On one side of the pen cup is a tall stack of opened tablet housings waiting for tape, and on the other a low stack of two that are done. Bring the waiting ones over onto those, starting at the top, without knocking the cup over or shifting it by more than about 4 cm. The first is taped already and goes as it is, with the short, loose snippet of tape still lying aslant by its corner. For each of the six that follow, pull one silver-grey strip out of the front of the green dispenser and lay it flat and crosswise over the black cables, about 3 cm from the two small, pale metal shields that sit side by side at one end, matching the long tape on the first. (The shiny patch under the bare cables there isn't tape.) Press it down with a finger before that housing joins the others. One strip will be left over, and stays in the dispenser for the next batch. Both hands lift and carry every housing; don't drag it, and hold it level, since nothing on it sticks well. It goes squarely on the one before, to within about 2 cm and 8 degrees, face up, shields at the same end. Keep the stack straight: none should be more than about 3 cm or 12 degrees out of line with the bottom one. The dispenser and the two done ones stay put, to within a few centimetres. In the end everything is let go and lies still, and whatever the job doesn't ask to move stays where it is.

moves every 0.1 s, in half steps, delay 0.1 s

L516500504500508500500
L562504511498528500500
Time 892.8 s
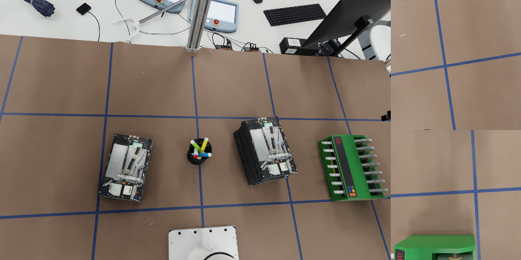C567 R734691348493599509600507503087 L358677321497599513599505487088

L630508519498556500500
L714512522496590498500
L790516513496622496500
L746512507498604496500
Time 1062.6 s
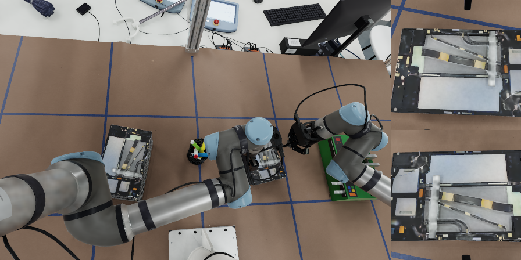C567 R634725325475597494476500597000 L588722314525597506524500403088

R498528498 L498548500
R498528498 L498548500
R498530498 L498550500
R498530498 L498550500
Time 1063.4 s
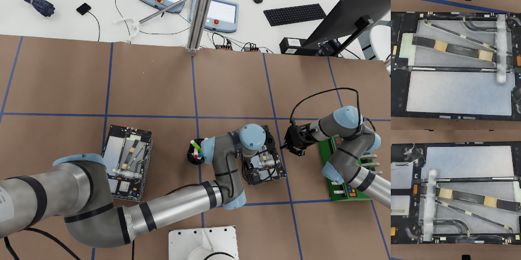C567 R634732325475597494476500597000 L588734314525597506524500403088

R490526496 L510528502
R484520494 L516520504
R484512494 L516510504
R486508496 L514504504
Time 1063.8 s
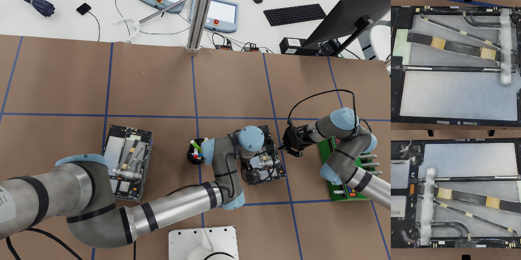C567 R632735325475597494476500597000 L590738314525597506524500403088

R488504496 L512500502
R490502496 L508498502
R492500496 L508498500
R494500496 L506496500
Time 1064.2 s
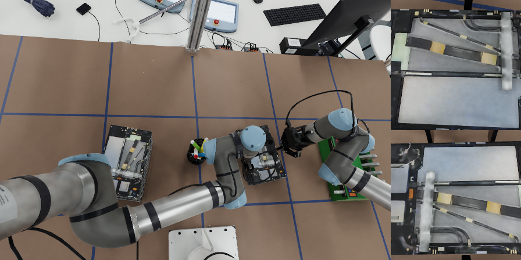C567 R631735324475597494476500597000 L591738314525597506524500403088

R494498498 L506496500
R492496498 L506494500
R492492496 L506492500
R490490496 L506488500
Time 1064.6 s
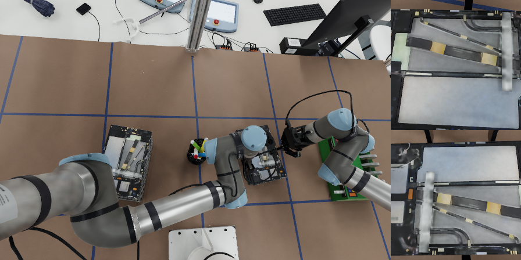C567 R631735324475597494476500597000 L591738314525597506524500403088

R490484496 L506482500
R490478496 L508476500
R488468496 L504464500
R486460496 L502454500
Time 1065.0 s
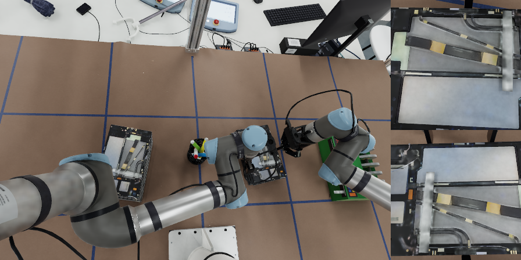C567 R631734324476597494477500597000 L591737314524597506524500403088

R474446494 L488440500
R462436492 L476430500500504498500
R442422487500502504500 L456416498
R426412485 L440406497500506498500
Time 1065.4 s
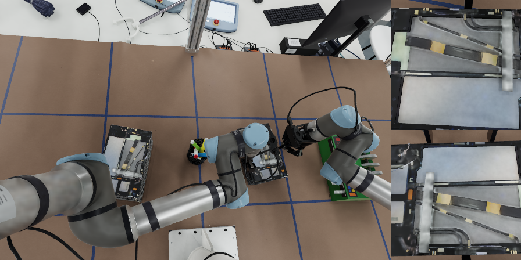C567 R629727324476597494477500597000 L589730314524597506524500403088

R408402481500506504500 L420400495500508498500
R394396479500506502500 L406394493500508498500
R384394475500506502500 L396392493500508498500
R378396473500506502500 L390392491500510498500
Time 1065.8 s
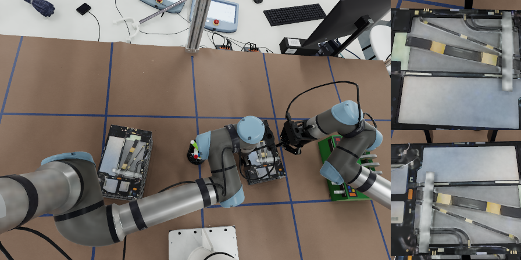C567 R621718322475597495479500598000 L580721313524597505522500402088

R374396471500508502500 L384392489500510498500
R370398471500508502500 L382394489502510498500
R368400471500508502500 L380396489502510498500
R368402471500508502500 L380398489502510498500
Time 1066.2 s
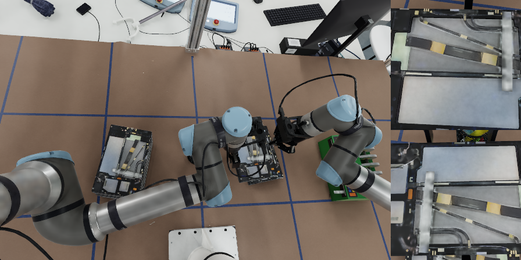C567 R607706320475597496483500599000 L566709312524597504518500402088

R366402469500508502500 L378400489500510498500
R366402469500508502500 L378400489500510498500
R374410469500508502500 L386406489500510498500
R380416471498506502500 L394414489500510498500
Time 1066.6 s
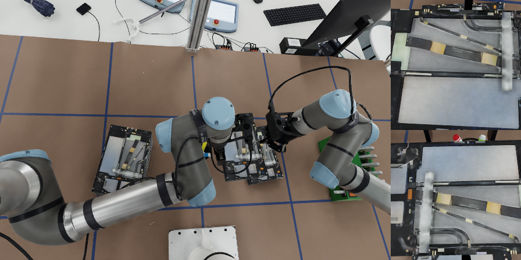C567 R592695317475597497487499599000 L551698311524597503514500401088

R400430475 L412428491500508498500
R414442477498504504500 L428440493500506498500
R438458481 L452456495
R458472486 L472470496
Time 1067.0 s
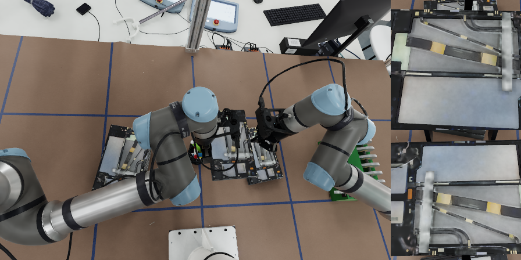C567 R581686315475597498490500599000 L539689310524597502511500401088

R472482490 L486480498
R482488490 L494486500
R486492492 L500490500
R488494492 L502492500
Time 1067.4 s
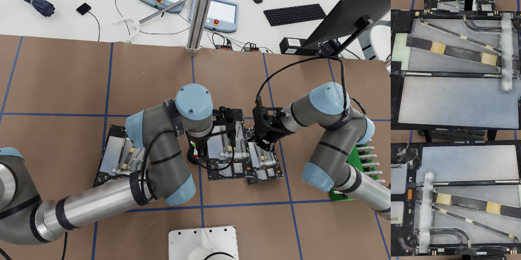C567 R578684314475597498491500600000 L536687310524597502510499401088

R488494492 L502492500
R488494492 L502494500
R478496490 L490496500502502498500
R466498488 L480498498
R456500488500500502500 L470500498502504498500
R448504485 L464500498
R446506485500502500500 L460500498500504496500
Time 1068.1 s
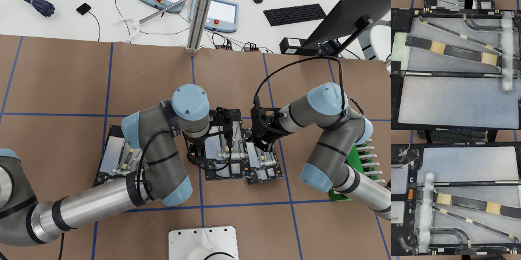C567 R575684314474597498491500600000 L534688309524597502510500400088

R444506485 L458500496500504496500
R442506485500502502500 L458500496500506496500
R444506485 L460498496
R444506485498502502500 L460498496
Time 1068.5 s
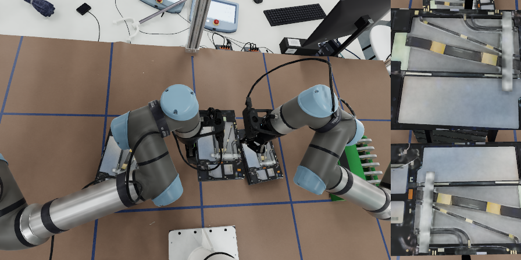C567 R570685313475597499492499600000 L528689309525597502508499400088

R444506485 L460498496
R442506485500504502500 L458500496502504498500
R442506485 L458500496
R442506483 L458500496502506498500
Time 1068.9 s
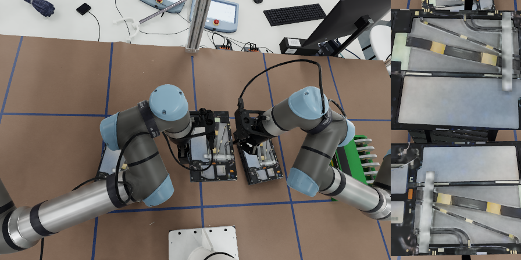C567 R564686312475597499494500600000 L523689309525597501507500400088

R442506483500502502500 L458500496500506498500
R442506483 L458500496500506498500
R444504485498502502500 L460500496
R444504485 L460500496
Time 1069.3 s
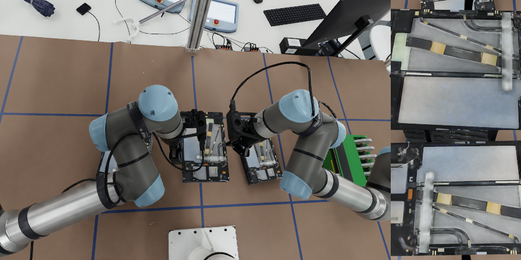C567 R558687311475597500496499600000 L517690308525597501505500400088

R444504485498502502500 L460500496500504498500
R442504485500504502500 L460500496502506498500
R442504483 L460500496502506498500
R442504483 L458500496502506496500
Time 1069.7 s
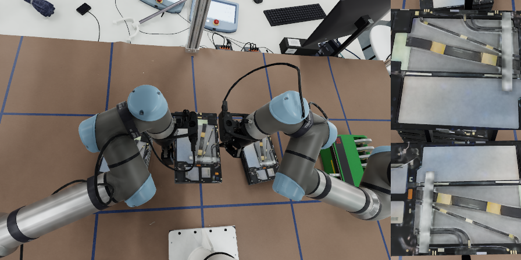C567 R553688310475597500497500600000 L511691308524597500504500400088

R442504483 L460500494500506496500
R442504483500502502500 L458500494500504496500
R444504485 L460500494
R442506485498502502500 L460500496500504498500
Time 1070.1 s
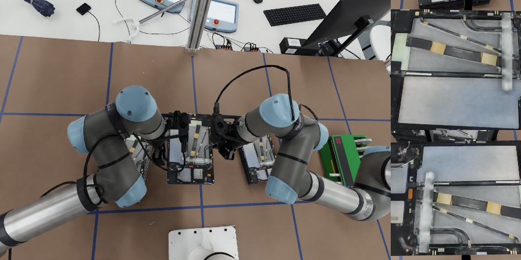C567 R547689308475597500499499600000 L506692307525597500502500400088

R442506485498502502500 L460500496
R442506485498504502500 L460500496500506498500
R442504483 L460500496502506498500
R442504483 L460500496502506498500
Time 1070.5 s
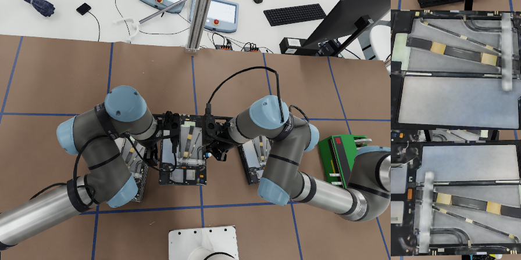C567 R541691307475597500501500600000 L499694307525597499501499400088

R442504483500502504500 L460502496502506498500
R440504483 L460502494
R442504485500502504500 L460502494
R442504485 L460500494500504496500
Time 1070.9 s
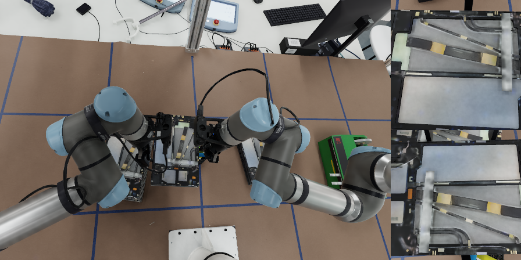C567 R536692306475597501502500600000 L494695306524597500499500400088

R442504485500502502500 L460500494
R442504485500502502500 L460500496500506496500
R442504483498504502500 L460502496500506498500
R442504483 L460502496500506498500
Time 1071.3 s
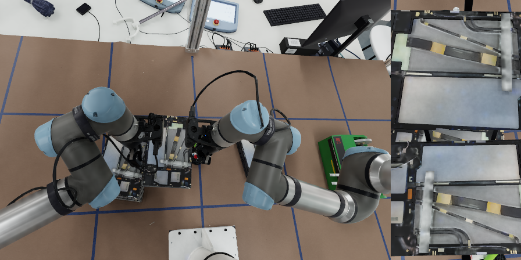C567 R530693305475597501503500600000 L489696306525597499498500400088

R440504483 L460502494500506498500
R440504483 L460502494
R442504485500502502500 L462502494
R442504485 L462502494498504498500
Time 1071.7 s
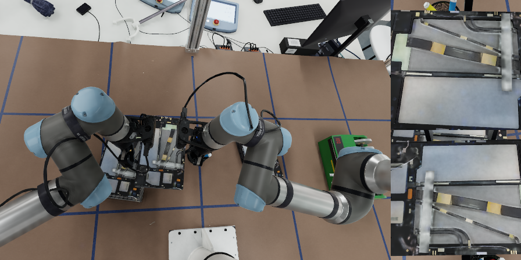C567 R525694304475597501505500600000 L483697305525597498496499400088

R442504485500504504500 L462502494
R442504485 L462502494498506498500
R440504485498504504500 L462502496498506498500
R440502483 L462504496500506496500
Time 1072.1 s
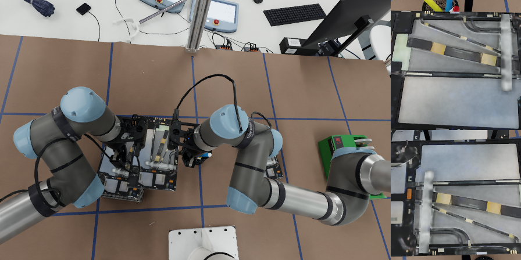C567 R519695303475597501507500600000 L478698305524597497495499400088

R440502485 L460504494500506496500
R442502485 L462504494500506496500
R442502485498502502500 L462504494498506498500
R442504485 L462506494
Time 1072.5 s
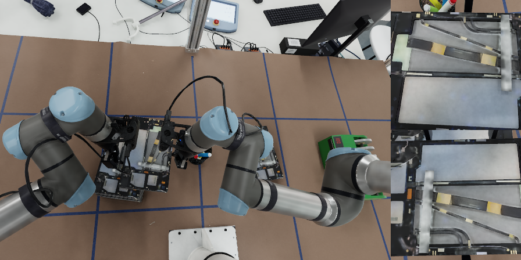C567 R513697302475597501508501600000 L472699304525597497493499400088

R442504485 L462506494
R440504485498504504500 L462506494498504498500
R440504485 L462506494500506498500
R440504485 L462506494500506496500
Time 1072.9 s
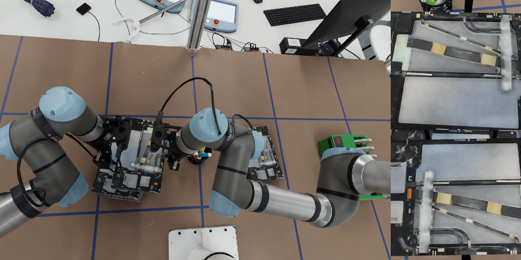C567 R508698301476597501509501600000 L467700304524597496492498400088

R442502485 L462506494500506496500
R442504485500502502500 L464508494500506496500
R442506485 L464510494
R442510485 L464514494
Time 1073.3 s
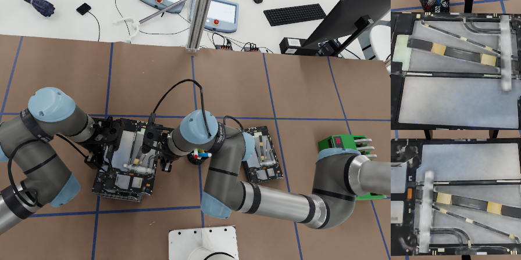C567 R502700300475597501511502599000 L460702303525597495490498401088

R442512487500502502500 L464514492
R442512487 L464516492
R442512485 L464516492498504498500
R446510487500502504500 L468514494
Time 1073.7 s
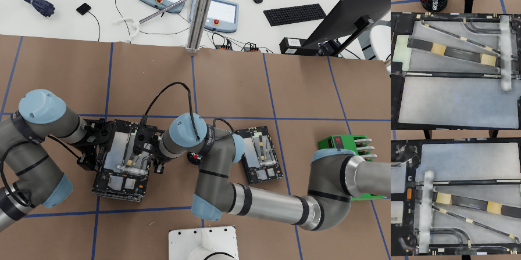C567 R496702299476597501512502599000 L455704303525597495489498401088

R458512488 L478516494
R470514490 L488518496
R480512492 L496518496
R486512494 L500516498
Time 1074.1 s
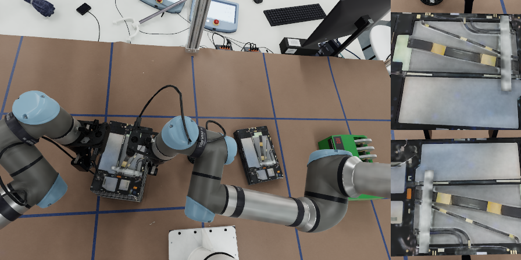C567 R493705298476597501513502599000 L452706302525597494488497401088

R490510492 L500514498
R494508494 L498512498
R502508492 L496510500
R508510492 L492508500
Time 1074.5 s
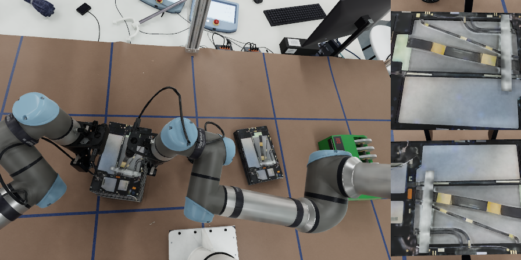C567 R492706298475597502513502599000 L451709302525597494488497401088

R512506492 L488506500
R516504492 L482504500
R518496494 L478494502
R518488494 L478484502
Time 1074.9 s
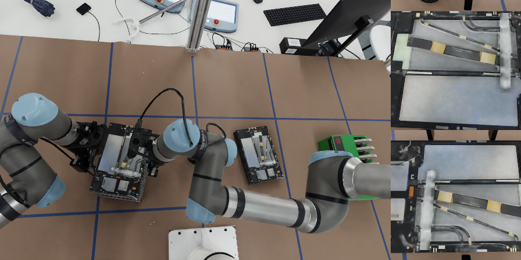C567 R493706297474597502513502599000 L450709302526596494487497401088

R518462494 L480458504502500500500
R516440494502500500500 L482434502
R530422498500516500524 L504412504506500500500
R544412502496530500524 L522400506
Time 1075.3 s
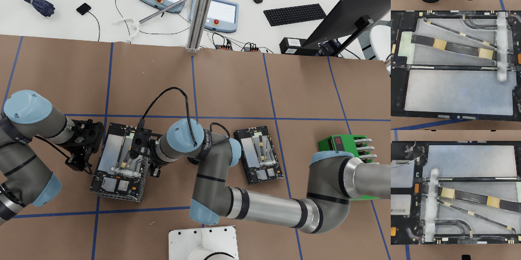C567 R495701296474597502513502599000 L448704303526596494487498401088

R566410509492546500524 L552390509
R586410511488554500524 L574384511
R600410513486560502510 L592382513
R610412515484562502500 L602382513
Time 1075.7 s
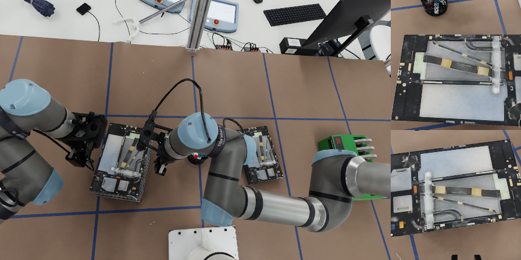C567 R502691297474597503528504596024 L453693304526597496487499401088

R616414515484564502500 L608382513
R618416515482564502500 L612384513
R592438511486550502500 L586412511
R564458507490534500500 L558438507
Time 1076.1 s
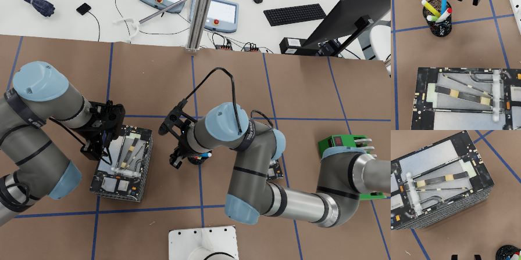C567 R515681299474597504552511585024 L466679306526597496487500401088

R538478504494520500500 L532464502
R520490502498510500500 L514480500
R510496502 L506490500
R506500500 L502494500
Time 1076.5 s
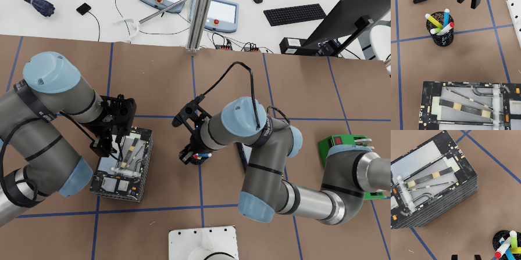C567 R521677300474597504561514578024 L472674306526597496487500401088

L500496500
hold
hold
hold
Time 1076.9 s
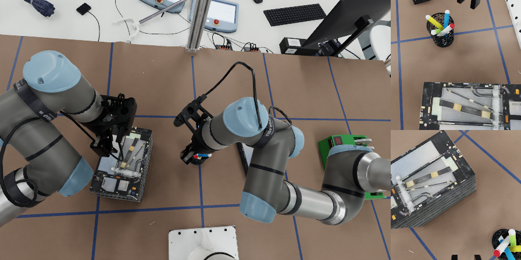C567 R521677300474597504562513577024 L472673306526597496487500401088

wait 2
R500502500
R508510504498504500500
R522524508496512498500
R540540514494520498500
R560556523492530496500
R578570529490540496500
